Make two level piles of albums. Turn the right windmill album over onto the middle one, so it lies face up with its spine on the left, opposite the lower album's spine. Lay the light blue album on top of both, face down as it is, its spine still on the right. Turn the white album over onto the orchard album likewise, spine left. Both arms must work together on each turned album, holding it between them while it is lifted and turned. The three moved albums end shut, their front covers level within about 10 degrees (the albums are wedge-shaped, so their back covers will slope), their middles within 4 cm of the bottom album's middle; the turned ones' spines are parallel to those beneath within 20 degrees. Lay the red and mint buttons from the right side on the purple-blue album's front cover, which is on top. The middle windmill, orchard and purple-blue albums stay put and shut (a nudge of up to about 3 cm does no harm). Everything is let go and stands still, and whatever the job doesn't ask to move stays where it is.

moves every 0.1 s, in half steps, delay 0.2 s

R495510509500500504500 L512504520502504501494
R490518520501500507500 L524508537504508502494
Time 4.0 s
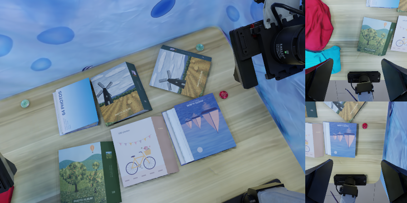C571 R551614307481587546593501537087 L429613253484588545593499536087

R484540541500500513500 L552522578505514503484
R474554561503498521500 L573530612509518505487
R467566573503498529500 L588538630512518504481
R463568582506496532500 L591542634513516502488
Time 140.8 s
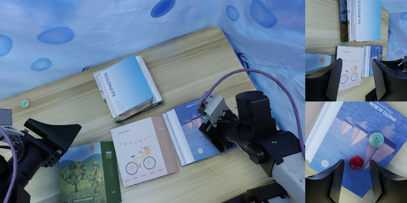C571 R540680289451579537562501578047 L453648281527551582561425526053

R502454501500500500506
R503476495
R504492493
R503502495
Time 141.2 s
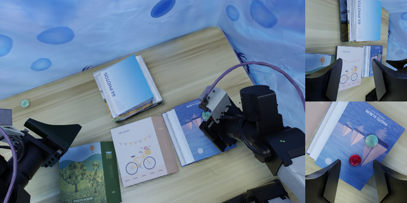C571 R540672290451578538562500578058 L453648281527551582561425526053

R503502499
hold
R503500504
R500500504
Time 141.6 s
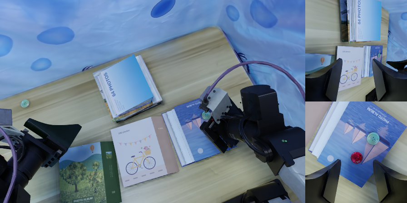C571 R540672289451579537562502578058 L453648281527551582561425526053

hold
hold
hold
hold
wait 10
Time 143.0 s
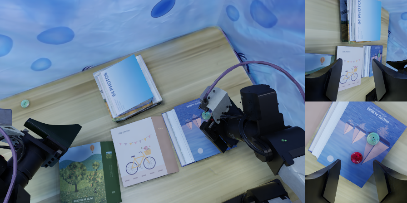C571 R540672289451579537562502578058 L453648281527551582561425526053

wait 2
R494488490494506504500 L514506494496504507496
R485478481487510507500 L529512488493506514500
R462470465474522516509 L558530474486514531485
R444470442460532522509 L584552458479522545487
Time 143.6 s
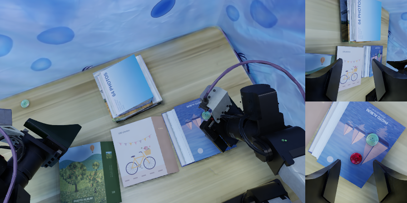C571 R540671290451579538563502578058 L453648281526551582561426527052

R432482431449540526512 L586578445472526555480
R432490431442546526507 L572596438469524561488
R433498439440552525511 L551612436468520562482
R431502447436556524507 L540618435470518563489
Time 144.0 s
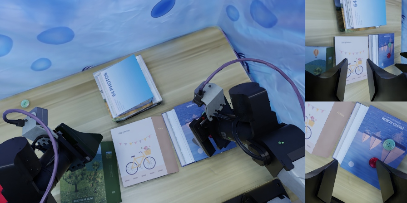C571 R528665283445577531570523567073 L469654275526562574580444519026

R427522463439554523510 L523618455475514557487
R422534481445554524506 L512614477481510551494
R438540493460544520506 L498592499487504538495
R456544493469534516500 L495570509494502529500
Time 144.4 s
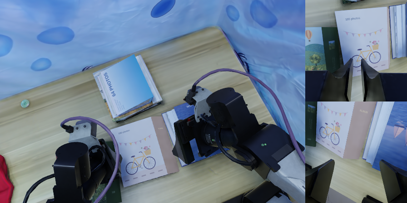C571 R517667277442579521579547540085 L478672266517577561594468514011

R479532494481522511500 L491534513502500519500
R488520494488514505500 L493514514505500512500
R494514490494506504500 L495510509503500508500
R498518486494502499500 L496512503501500507500
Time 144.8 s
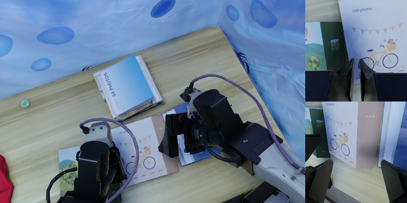C571 R511671277440577521579556524086 L478679267510580559596477514009

R504520484494502499500 L496514498498500508500
R505522482493500496500 L497516496496502507500
R505518485495500497500 L499512497497502505500
R503510490 L499510497
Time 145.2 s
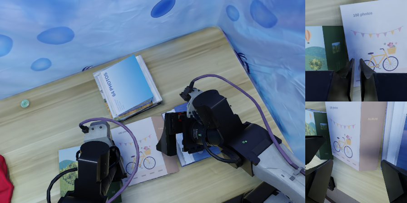C571 R511671277439576522579557523086 L478679267509580560597478514009

R503506495 L500504500
hold
hold
hold
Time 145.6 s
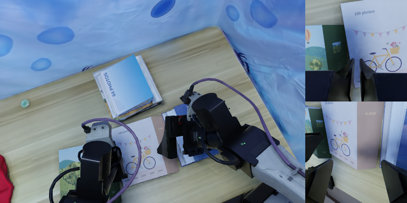C571 R511673275440577520580557521086 L477680267508580559597480514009

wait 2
R498510499 L499516502
R497520496 L499534502
R496528498 L498546495
R496530503 L497544492
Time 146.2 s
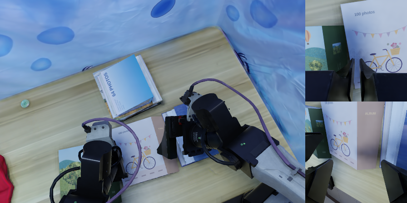C571 R511674275439577520579557522086 L477682267508580559597480514009

R495526509 L497530489
R495522511 L494534477
R495514511 L492538467494498499500
R493512510501502503500 L492540458488498501500
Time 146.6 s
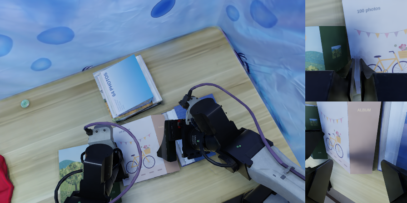C571 R511678274439577519579557522086 L477686268508578562597480513009

R490508511498502508500 L492542453487500500500
R488506510496502512500 L491544451484500501500
R478502509493500519500 L494544450482500500500
R469496509491500527500 L493546447479500501500
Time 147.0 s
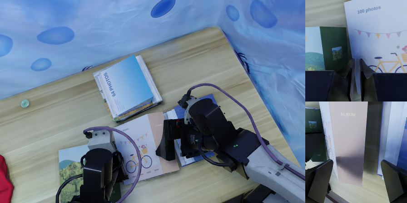C571 R510680275438576520579558522086 L477687268508575566597479512009

R459496510488498537491 L493546447478500500500
R452494511488498546491 L493546447477500502500
R444492509488498550486 L493546447475500501500
R436486510490498551491 L493546447475500501500
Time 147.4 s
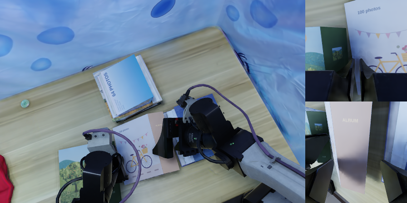C571 R506682276431570517572567518081 L477687268508573568597479512009

R436472510494498546487 L494542450475500501500
R441464510497500541492 L495540453475500501500
R459452506500502536490 L492518471475500501500
R471442503500500531495 L489494490475500501500
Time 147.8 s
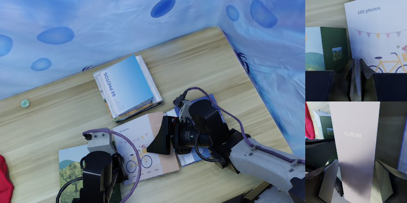C571 R498683276418556514557581511062 L477687268508573568597479512009

R479428501500500522492 L486480488475500501500
R479412498502500514494 L482466486482500500500
R471404496505500507491 L483462485487500498500
R464412495505500498494 L488458485493502496500
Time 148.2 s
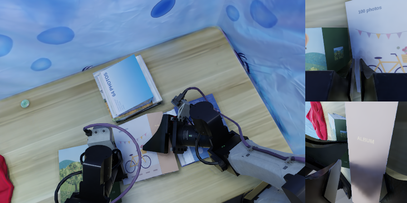C571 R495677276413547515549587510053 L475686268506579561597482514009

R463434501505504485491 L496448500497502492491
R469454504507506477494 L498442513502502487491
R482474509507508477492 L506418519506502474500
R494486512506508480495 L510396521513502462500
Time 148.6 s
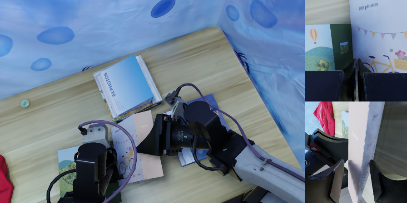C571 R489667274415550515552584515042 L474681267506580559597482514000

R503492515505506487460 L517400520517502448500
R505488516505502494462 L521414520521504441500
R500478513507500499467 L533444515517506441500
R498472513508500502468 L539458520517506446500
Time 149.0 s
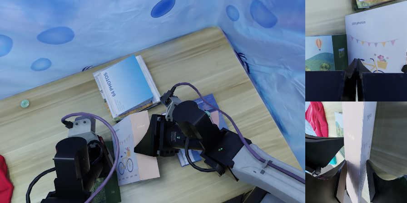C571 R490668274420558517560579513033 L473671271518574565592465514000

R497470510506500501468 L545472518515506458500
R496466512508500502490 L545488514511504470500
R494464512507500504490 L533492510506502480500
R491462513506500505490 L523490507504502484500
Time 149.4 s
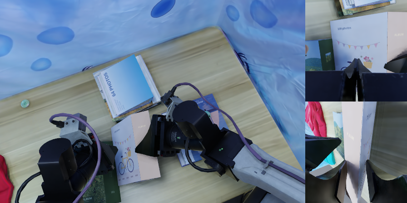C571 R491668274421559517561578513032 L476667274531565569585448511000

R491462513506498505490 L518486505504502488500
R489462512507498508490 L513488502503502490500
R489460512507498508490 L513490500501502489500
R487462512507498508490 L512492499501504489500
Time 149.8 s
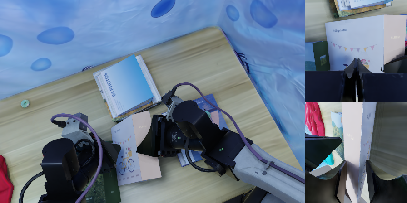C571 R491669274422560517562577513032 L478667275532563570583446511000

R488462510507498508490 L510492498502504492500
R488468510507498508490 L507496499501502494500
R492478507505498507490
R494488504
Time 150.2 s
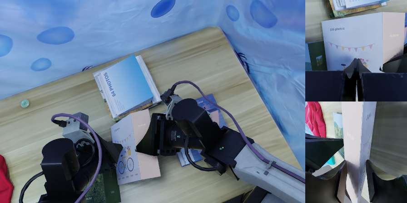C571 R490665275421559518561578514032 L479666275536562570581443509000

R496492503
R496492503
R496492503
R496494503
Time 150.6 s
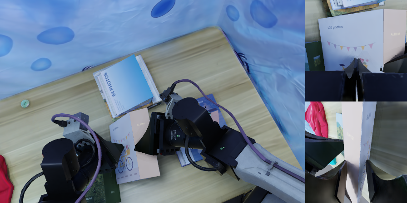C571 R490665275421558518561578515032 L480666275536561570581442509000

R496494503
R496494503
R498496504
R498496504
R498496504
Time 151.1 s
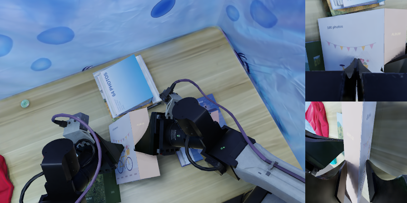C571 R490664275420558518560578515032 L480666275536561570581442509000

R498498504
R498498504
R498498504
R498498504
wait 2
R503502495 L521502502
R507504486498500499490 L544504502
R506486479499500493490 L539486498
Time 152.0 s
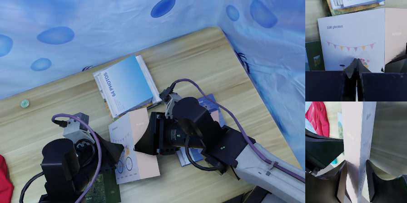C571 R489664275420557517560579515032 L480666275536561570581442509000

R504472466496500487490 L530468490501500494500
R498452461495500479490 L521450481501502485500
R490440459496500478490 L514438478503504481500
R482436460496500473490 L505432478505506473500
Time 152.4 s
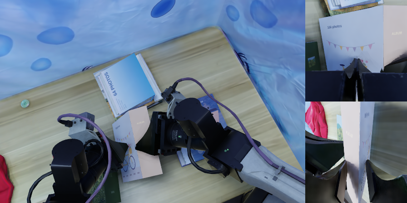C571 R491661275423560522563575518032 L483665275534561572582443509000

R473436460497500471490 L497432476503510468500
R449440451496502469490 L474434467503512463500
R425454444495504466490 L460436455504516462500
R407478432495506461490 L447450437506520458500
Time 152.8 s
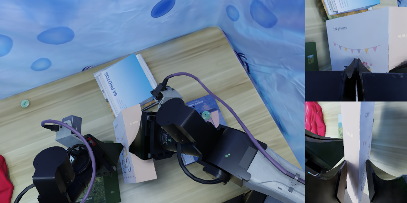C571 R486647272432569526574564522032 L478655274538552577575434508000

R400496427494508459490 L445458427507526459500
R405514427496512460490 L451470425512528459500
R414528431496514460490 L460480428514530460500
R438540446498514461490 L481490441514532460500
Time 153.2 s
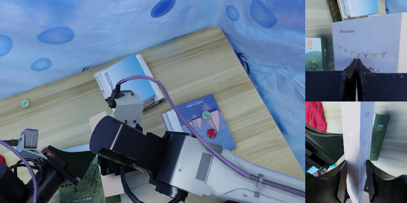C571 R468641263444578528583550525032 L460651267542543580563423509000

R453544460499514463490 L494490454516530461500
R473546473499512470490 L508490466515526465500
R483550480500510473490 L514490473514520469500
R490556484500508478490 L517496480511516474500
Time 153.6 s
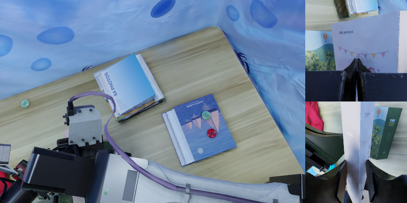C571 R457643257457585530590537523032 L451655261552534578553415501000

R492562489502508479490 L515500483507512477500
R488552489500508496520 L512496486506510476500
R480538490496508512520 L511488488504508475500
R463526485493506532539 L506482488502508474500
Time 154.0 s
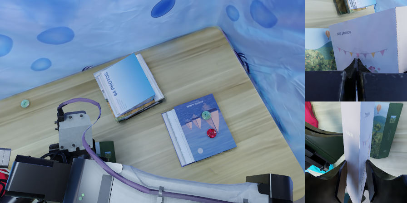C571 R455647256462588530592532522033 L451660259558529576550413495000

R472528481488504537522 L497480489501506476500
R464526477484504545526 L488480487501504476500
R459528479483504552514 L480480486500504478500
R463536479482502549509 L475478483500504478500
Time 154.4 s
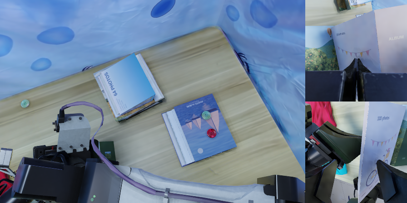C571 R447646255444577528583553519074 L449662258562527574546411493000

R466542483483502547500 L475476483498504477500
R467550485485502533500 L479478480496504478500
R466554487489504521500 L481480477493504478500
R465562489492504507500 L479486476490506479500
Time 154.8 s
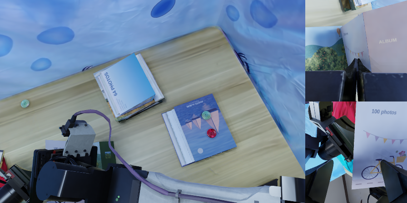C571 R439647251421557523561578515085 L441664257565523573544411490000

R468590488493504492500 L478492473489506478500
R481626488493502478500 L488500476487506482500
R491632487493502474500 L497504479484506487500
R505616487496502478500 L511512483479506498500
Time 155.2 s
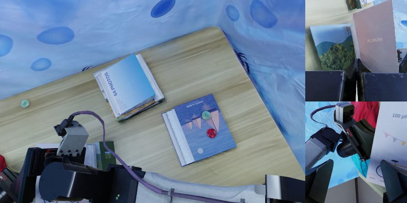C571 R432644252414546523550586513085 L436668256566524571544411489000

R515610488496502478500 L515524488476506508500
R530620490497502476500 L520530492475506519500
R545642491497502471500 L523526494473506527500
R557656493496502469500 L517512497474504529500
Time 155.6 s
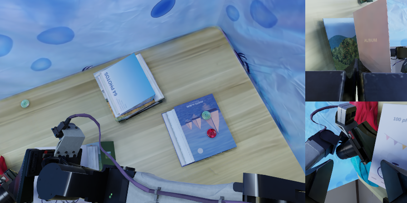C571 R429647252413544523547587513085 L435675254566532568549413493000

R560652497496502469500 L508504497476502530500
R557634498497502471500 L501502494478498520500
R555620499496502473500 L500506491480498512500
R554606500497502476500 L502506487485498503500
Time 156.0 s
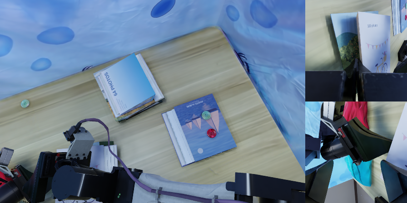C571 R433658251414546522550586512085 L436679255559552562567426498000

R555598503497502476500 L505502487487500498500
R553584502497502476500 L511494488489500495500
R551568501497502476500 L514492487490500493500
R546562499498502477500 L514490489491500491500
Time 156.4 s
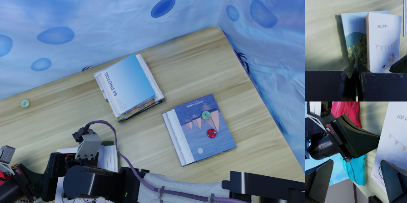C571 R436662251415547522550586512085 L434681254556557561571430501000

R544560498498502477500 L516490490491500491500
R542566497497502476500 L516488490494500490500
R542572497498502474500 L516488490494500490500
R542574497498502474500 L516488490494500490500
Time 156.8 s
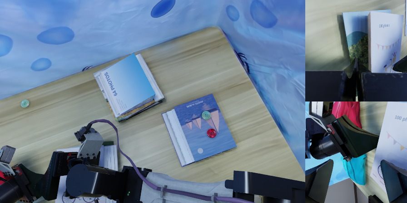C571 R437661252414546522549586512085 L433682254555558560571430501000

R542574497498502474500 L516488490494500490500
R538566497498502477500 L513490491495500493500
R528548498498502481500 L509492496496500494500
R518532500498500486500 L504492497
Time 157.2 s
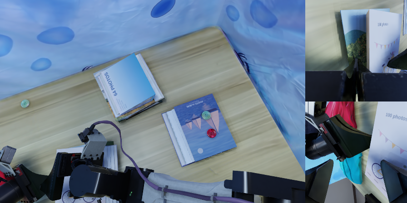C571 R440666251417551522554584511085 L435681253557557559569428503000

R514526498499500488500 L502494501
R513526500499500488500 L498496504
R513526500499500488500 L495498504
R512524499498500490500 L495498504
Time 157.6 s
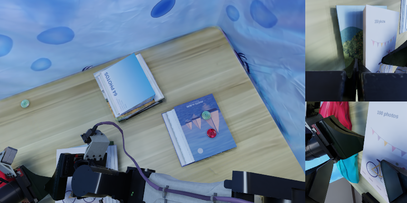C571 R440667251417552522555583511085 L436680252558557558568426504000

R512522499500500491500 L495498504
R509522500500500491500 L495498504
R509520500499500493500 L496498503
R509520500499500493500
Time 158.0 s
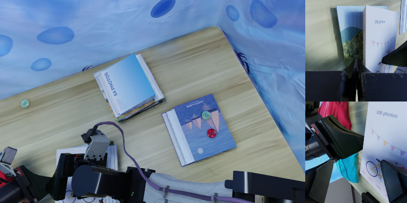C571 R441667251417552522555583511085 L436680253558557558568427504000

R509520500499500493500
R509520500499500493500
R507500499499500493500 L489490499
R507482499499500493500 L477482497
R507464499499500493500 L463456493
R502444501 L460438486
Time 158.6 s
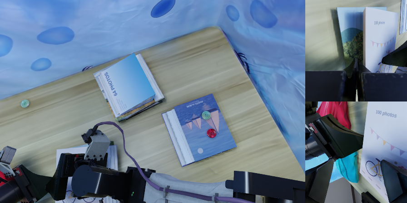C571 R442667251419554522557582510085 L434679254558557558569427503000

R519426503503500508500 L463430467502492505522
R538410506503502520500 L473430452504486513522
R548388507506504532500 L483432442509480522539
R546372508506504541500 L482432444511478528523
